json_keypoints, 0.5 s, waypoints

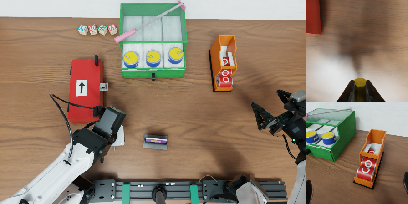R 268 -317 236, 86 42 -28, 44 -90 1, 94. L 199 167 51, 30 -2 -95, 8 -100 5, 13. Camera 72 39 785, 32 -2 -95, 0 -100 3
{"right": {"points": [164.7, -367.1, 269.3, 243.6, -265.8, 235.6, 293.4, -368.1, 236.4]}, "left": {"points": [162.8, 169.6, 165.8, 200.2, 150.6, 52.1, 197.7, 183.6, 50.6]}}

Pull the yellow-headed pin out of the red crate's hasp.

{"right": {"points": [164.7, -367.0, 269.4, 243.8, -265.9, 235.6, 293.2, -367.9, 236.5]}, "left": {"points": [161.7, 169.8, 164.6, 198.3, 157.9, 50.5, 196.7, 177.8, 49.6]}}
